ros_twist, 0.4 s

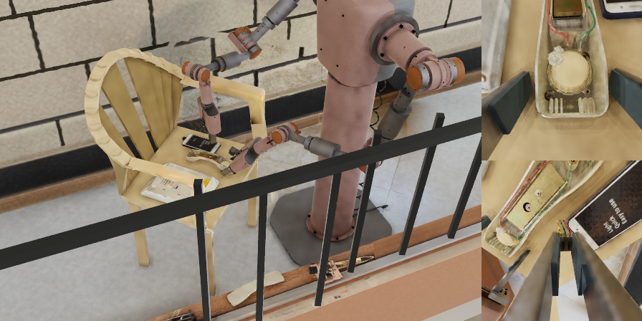R 462 -198 134, -6 6 -100, -3 -100 -5, 10. L 438 -93 71, 45 -50 -74, -75 -66 -1, 71. Camera 1052 1472 1625, -29 -68 -67, -92 39 0

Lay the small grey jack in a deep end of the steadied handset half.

right_twist: {linear: {x: 0.134, y: -0.026, z: 0.002}, angular: {x: 0.26, y: -0.04, z: 1.60}}
right_gripper: {position: 0.005}
left_twist: {linear: {x: 0.007, y: -0.001, z: 0.005}, angular: {x: -0.02, y: 0.00, z: 0.02}}
left_gripper: {position: 0.059}
